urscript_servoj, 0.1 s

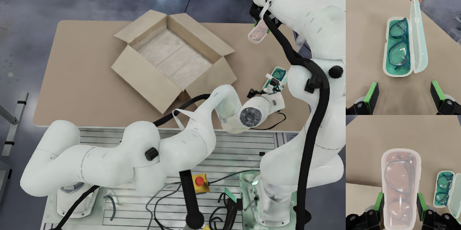R joints 5 13 0 -97 0 110 41, 626 -353 171, 0 0 -100, -57 -82 0, 58. L joints 75 -65 -129 -79 -20 167 -42, 366 -394 27, 63 -43 -64, -51 -86 8, 87. Camera -266 0 1111, 44 2 -90, 4 -100 0
servoj([0.0797, 0.2246, 0.0065, -1.6928, 0.0018, 1.9158, 0.7207]) # right
rq_move(84) # right
servoj([1.3143, -1.1335, -2.2454, -1.3810, -0.3519, 2.9100, -0.7407]) # left
rq_move(0) # left

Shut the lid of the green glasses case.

rq_move(124) # right
servoj([1.3792, -1.1794, -2.2641, -1.2840, -0.3573, 2.8930, -0.7407]) # left
rq_move(2) # left
